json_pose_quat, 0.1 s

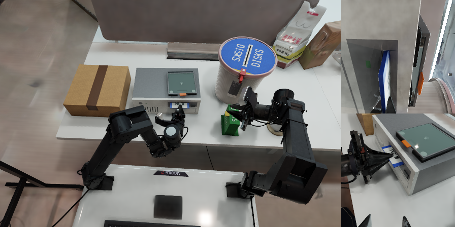R 268 -221 215, 38 83 -41, 91 -42 -1, 24. L 341 -25 96, 100 -9 0, 0 0 100, 3. Camera -186 -9 864, 54 3 -84, 6 -100 1
{"right": {"position": [0.268, -0.221, 0.215], "rotation": [0.295, -0.709, -0.450, -0.456], "gripper": 0.024}, "left": {"position": [0.341, -0.025, 0.096], "rotation": [0.523, 0.520, 0.478, 0.477], "gripper": 0.003}}

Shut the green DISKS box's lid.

{"left": {"rotation": [0.523, 0.520, 0.477, 0.477], "gripper": 0.017}}
